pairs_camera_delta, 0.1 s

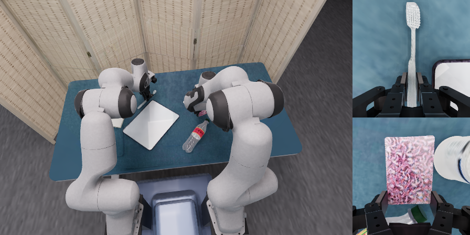R 160 -27 1250, 2 53 85, 95 -27 14, 54. L -200 -127 1374, 2 52 85, 80 50 -32, 11. Camera 1122, -2 -52 -85

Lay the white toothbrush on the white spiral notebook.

R: position x=+0 y=+0 z=+0 grip=-11 | L: position x=-1 y=+1 z=-3 rotation rx=-0.4 ry=-0.2 rz=-0.4 grip=-11
